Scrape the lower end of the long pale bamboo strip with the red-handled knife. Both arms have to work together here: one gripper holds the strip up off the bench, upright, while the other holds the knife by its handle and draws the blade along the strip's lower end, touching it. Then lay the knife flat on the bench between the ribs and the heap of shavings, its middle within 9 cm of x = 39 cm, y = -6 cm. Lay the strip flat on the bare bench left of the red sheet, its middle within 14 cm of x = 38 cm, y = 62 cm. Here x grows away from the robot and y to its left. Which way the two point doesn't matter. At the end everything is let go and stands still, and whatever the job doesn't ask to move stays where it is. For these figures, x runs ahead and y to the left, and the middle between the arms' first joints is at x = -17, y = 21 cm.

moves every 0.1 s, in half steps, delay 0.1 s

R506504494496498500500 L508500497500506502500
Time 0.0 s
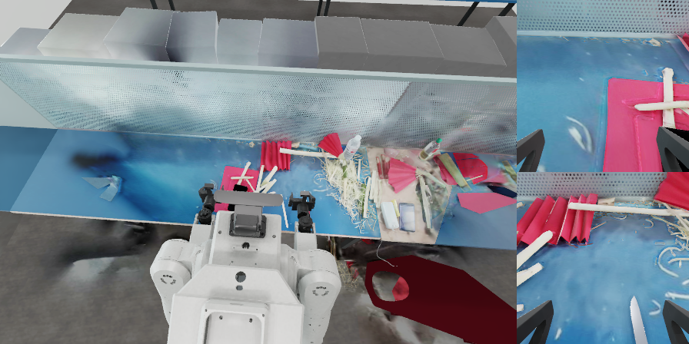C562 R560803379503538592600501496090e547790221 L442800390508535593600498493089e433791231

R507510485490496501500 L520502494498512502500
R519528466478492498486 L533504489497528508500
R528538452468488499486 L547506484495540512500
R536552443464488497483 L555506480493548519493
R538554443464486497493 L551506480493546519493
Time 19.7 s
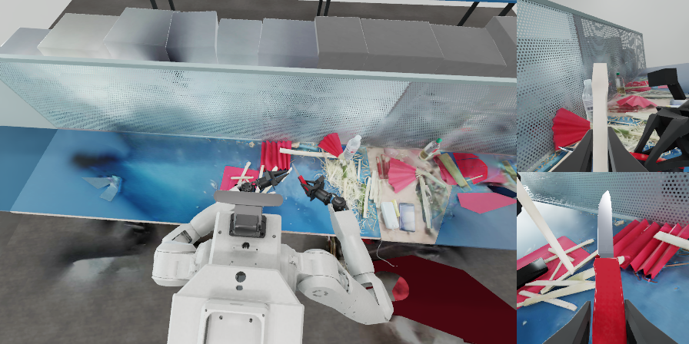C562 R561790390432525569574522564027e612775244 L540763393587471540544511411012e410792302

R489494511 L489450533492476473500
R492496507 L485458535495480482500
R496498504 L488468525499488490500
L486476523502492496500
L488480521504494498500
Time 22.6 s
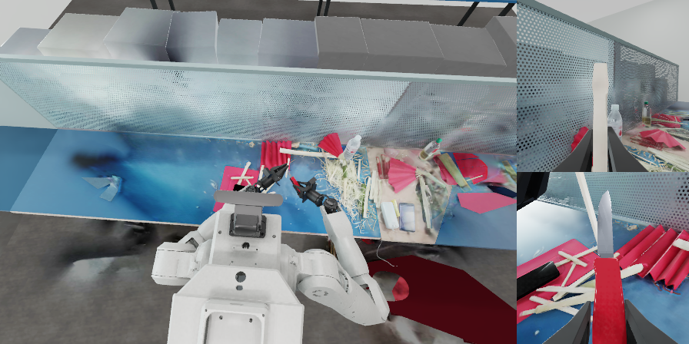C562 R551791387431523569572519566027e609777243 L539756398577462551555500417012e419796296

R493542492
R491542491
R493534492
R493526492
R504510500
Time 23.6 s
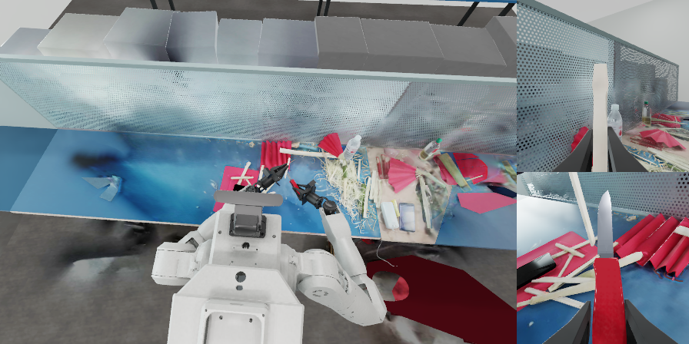C562 R551793387431524568572521566027e608778242 L539756398577462551555500417012e419796296

R496438496
R487458489
R485498487
R485522487e485508489
R489542491e481510489
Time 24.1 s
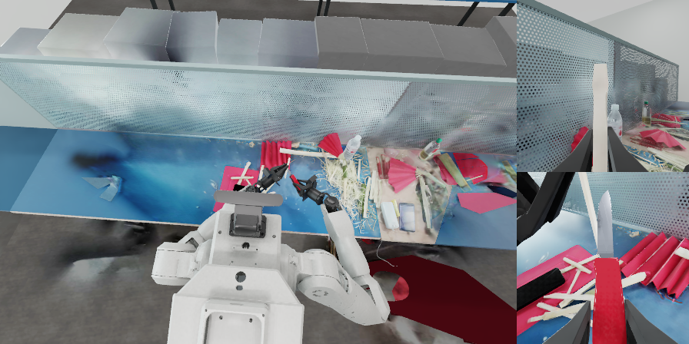C562 R550785386431523568572519567027e609777242 L538756398577462551555500417012e419796296

R491548491
R491546491
R493544490
R491542491
R491542489
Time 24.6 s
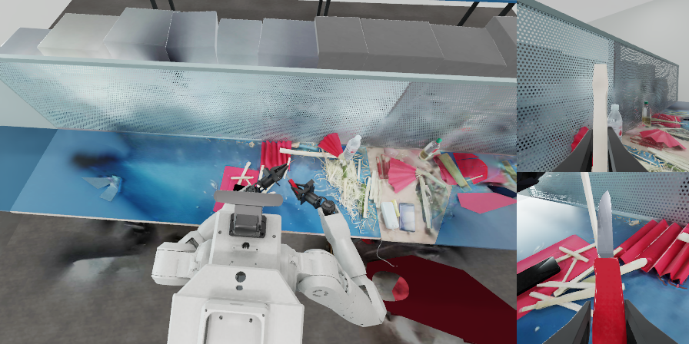C562 R548795385431524569572519566027e606778241 L538756398577462551555500417012e419796296

R491536491
R493528490
R495514492
R498504494
R498504494
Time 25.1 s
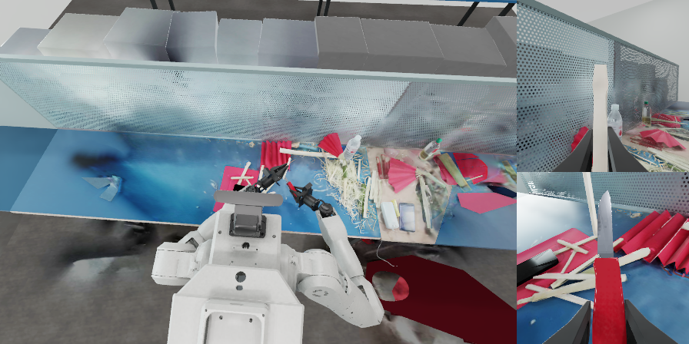C562 R548800385431524568572520566027e605779241 L538756398577462551555500417012e419796296

R498504494
R498502496
R498502496
hold
hold
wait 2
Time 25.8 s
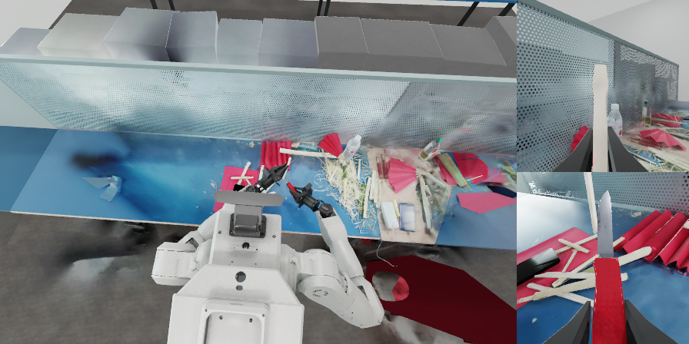C562 R547800384431524568572520566027e605779240 L539756398577462551555500417012e418796296

hold
R504498504 L484506503498500504500
R511498509 L466510507495500508500
R532502524496502494500 L425520514489500519500
R530504522496504494500 L437520511491500517500
R543502535497508490500 L417530513488502521500
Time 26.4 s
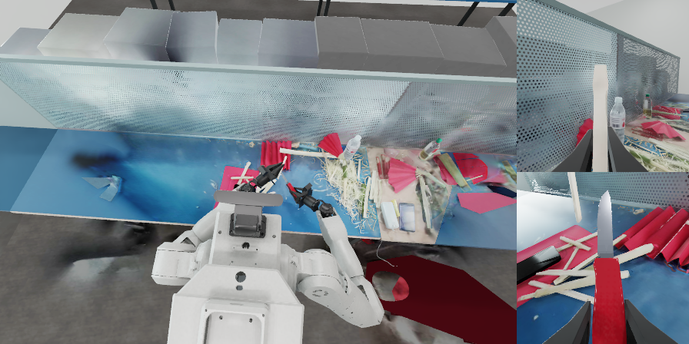C562 R549802385431526567572521566027e606779242 L528757401580471553556501417012e409794296

R560524545486514477500 L403538516482504527500
R545520537488512481500 L418526506488504523500
R554526544486516475500 L397532520488500527500
R537518531491512483500 L429528510487502519500e443476490
R543530539484514475500 L418530506486504523500e435468489
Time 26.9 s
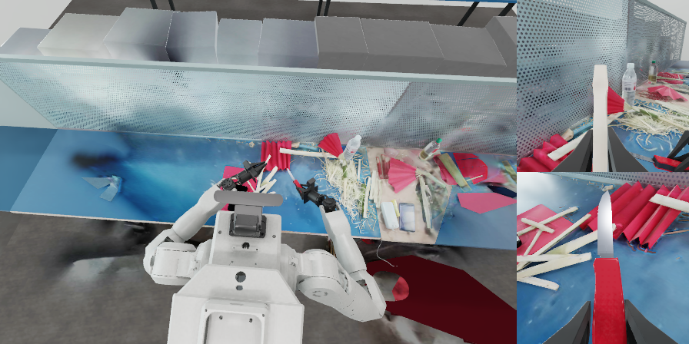C562 R559810393445546569582515555027e608779248 L506763405584495553553501415012e389786296

R537516531490510481500 L440526505489502517500
R550524544486514473500 L419534510486504523500
R541516533491510483500 L433526511489502519500
R547526542486514477500 L409536515486502527500
R539514531491512483500 L435528509489502519500
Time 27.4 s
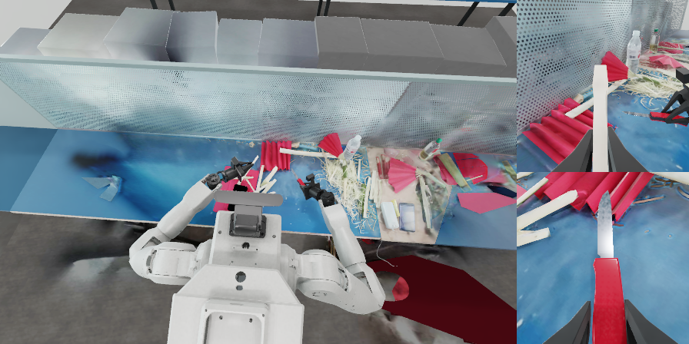C562 R567816398459562567588508547027e609779255 L491770407585513551551501414012e377778296

R545524541486514475500 L407538515484502527500
R541528533490512481500 L381556521479504536500
R528532528495508488500 L354572527475504544500
R519520517502504496500 L339578539478502548500
R509520507e511492509 L344578536478502548500e445430518
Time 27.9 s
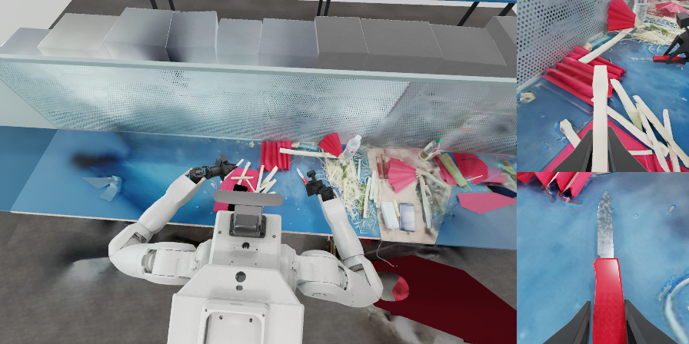C562 R574824403471571564591500541027e610780262 L465783411579544543547500412012e362764298

R504512506e513490507 L358584533478502546500e464446521
R509502507 L372590528477502544500
R517496509 L375596524477502544500
R513496507 L368586534479502544500
R511496507 L378578536483502537500
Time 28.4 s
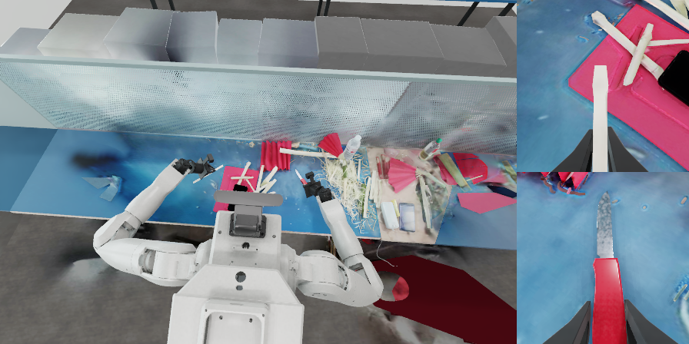C562 R572827403470571564591500542027e610779262 L433807416556578527543500410012e355752304

R511496507 L389574537487500535500
R511496507e519486509 L425570522490500521500
R508496503e521484506 L455564512493500511500
R508494503 L482552503
R504498502 L494546496
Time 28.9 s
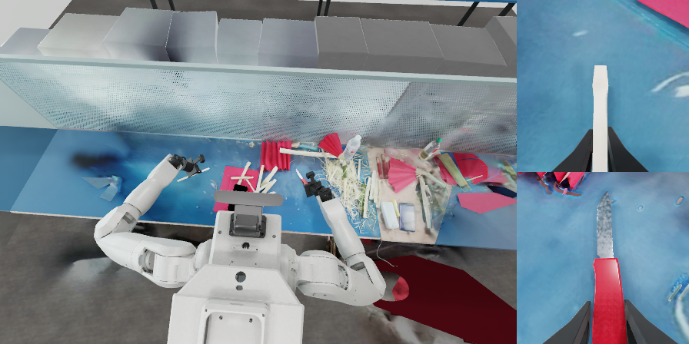C562 R574826404472571565591500541027e612778263 L414822422541589521543501410012e355750310

L498530496
L496522496
L496514496
Re510492503 L498510496
Re510492503 L500508496
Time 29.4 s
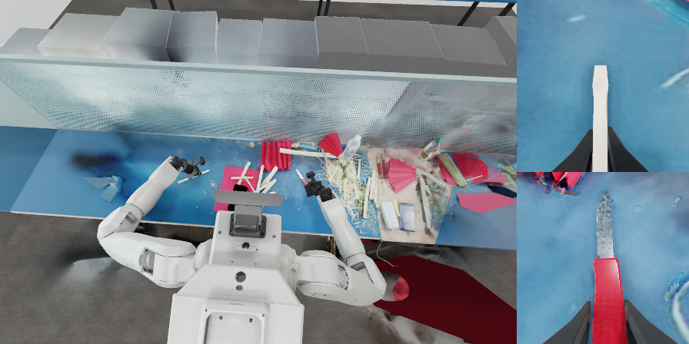C562 R574826404471571565591500541027e613777263 L414825422541589521543501410012e357752311

L502508496
L502508496
L500506496
L500504498
hold
